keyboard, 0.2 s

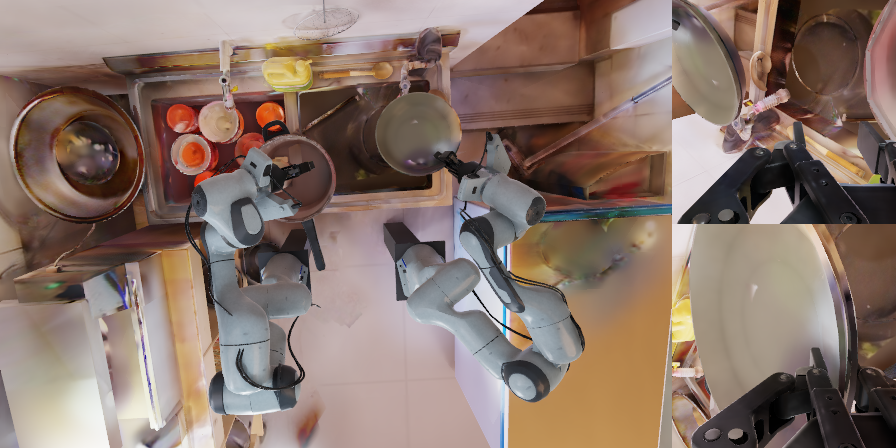R 307 1195 -21, -48 80 36, 56 59 -58, 17. L -90 1117 -47, 62 76 18, -73 65 -23, 44. Camera 1525, 0 98 -18, 100 0 0

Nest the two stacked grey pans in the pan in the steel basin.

R> a46 f19 s5 i4 q9 j1 x17 L> f1
